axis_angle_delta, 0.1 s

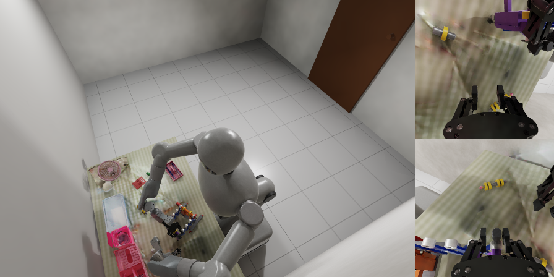R 315 36 163, -44 75 -50, 87 50 0, 25. L 370 134 159, -29 -19 -94, -88 -33 34, 30. Camera 327 463 1615, -26 -56 -79, -90 43 0

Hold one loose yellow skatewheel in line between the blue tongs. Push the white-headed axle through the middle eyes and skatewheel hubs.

right position: 1.1 -1.4 1.8; rotation: 0.13 -0.49 -0.86 0.4; gripper: 2.6
left position: 0.2 -0.7 0.3; rotation: -0.17 -0.31 -0.94 9.0; gripper: 3.1
